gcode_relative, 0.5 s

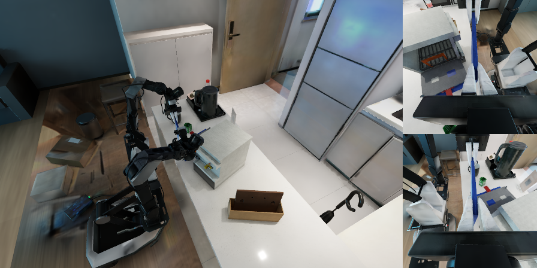R 259 -107 300, 8 93 -35, 100 -8 2, 14. L 272 55 296, -6 -89 -45, -100 8 -3, 10. Camera 87 -825 1055, 27 66 -70, 93 -38 0

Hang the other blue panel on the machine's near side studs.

T1 G91 G1 X0.2 Y0.0 Z2.1 A-0.2 B-0.4 C0.1 S29.9
T2 G91 G1 X0.1 Y-1.1 Z-3.2 A0.1 B0.3 C-0.1 S0.0
